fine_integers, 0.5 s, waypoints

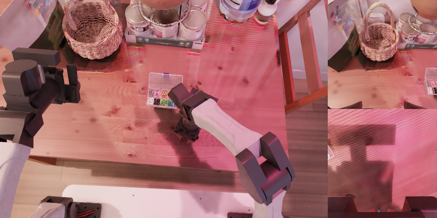R 262 -55 21, -1 -4 -100, -41 -91 4, 24. L 343 296 257, 78 -2 -62, -2 -100 0, 74. Camera 72 13 933, 31 1 -95, 6 -100 1
26186,-5476,2137,30360,-6477,-71,2414,34271,29641,25666,28201,-309,13607,7400

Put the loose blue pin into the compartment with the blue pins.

26039,-5073,1515,30541,-6509,-140,2488,34263,29638,25642,28205,-310,13595,7400
